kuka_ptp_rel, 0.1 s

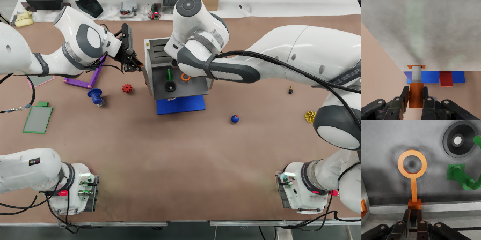R joints 64 27 -18 -92 -4 129 -133, 504 9 242, 27 2 -96, -10 99 -1, 12. L joints 13 2 -42 -134 -49 149 95, 481 215 213, 6 -49 -87, -99 -12 0, 22. Camera -51 23 935, 35 0 -94, 0 -100 -1

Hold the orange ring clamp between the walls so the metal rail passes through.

R: PTP_REL {A1 0.01, A2 0.06, A3 0.04, A4 0.06, A5 -0.01, A6 0.00, A7 0.05}
R: GRIP(0.5)
L: PTP_REL {A1 -0.03, A2 -0.06, A3 0.01, A4 -0.02, A5 -0.07, A6 -0.04, A7 0.04}
L: GRIP(0.0)
